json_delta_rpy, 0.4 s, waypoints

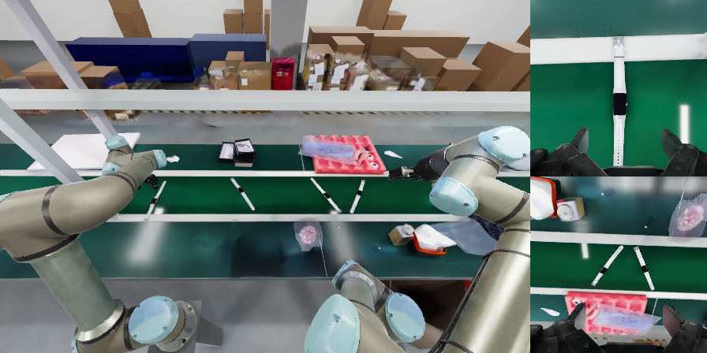R 374 -436 420, 48 -1 -88, -1 100 -2, 88. L 582 661 98, 0 0 -100, 4 100 0, 85. Camera -83 50 940, 66 -1 -75, -1 -100 1

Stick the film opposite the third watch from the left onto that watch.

{"left": {"position": {"x": -15.2, "y": 21.7, "z": 58.1}, "rotation": {"roll": 0.0, "pitch": 0.1, "yaw": -0.3}, "grip": 1.00}}
